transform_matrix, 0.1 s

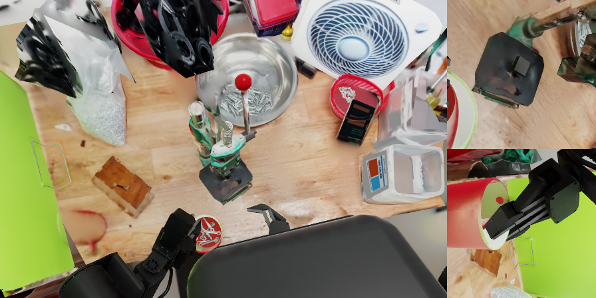R 148 3 154, 33 92 -21, 94 -34 0, 107. L 193 112 163, 44 -44 -78, -70 -71 1, 13. Camera 164 40 950, 25 -5 -97, -21 -98 0
right matrix: 0.074 0.939 0.335 0.148 0.201 -0.343 0.918 0.003 0.977 -0.001 -0.214 0.154; gripper: 0.107
left matrix: 0.565 -0.700 0.437 0.193 -0.543 -0.714 -0.442 0.112 0.621 0.013 -0.784 0.163; gripper: 0.013

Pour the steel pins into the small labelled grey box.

left matrix: 0.462 -0.799 0.386 0.202 -0.613 -0.602 -0.512 0.084 0.641 0.000 -0.768 0.173; gripper: 0.000
